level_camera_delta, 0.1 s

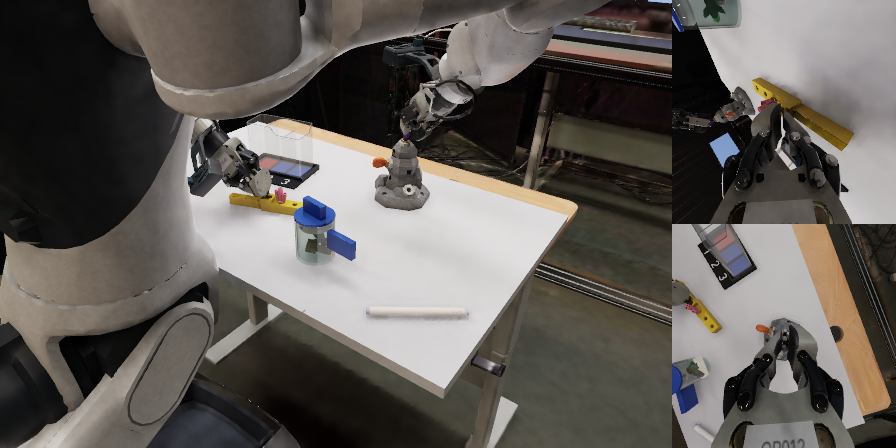R 130 355 906, -37 73 57, 85 3 52, 6. L -134 457 851, 70 68 -21, -66 73 20, 0. Camera 490, 0 53 85, 100 0 0

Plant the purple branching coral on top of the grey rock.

R501508497498500499494 L491509502500500503500
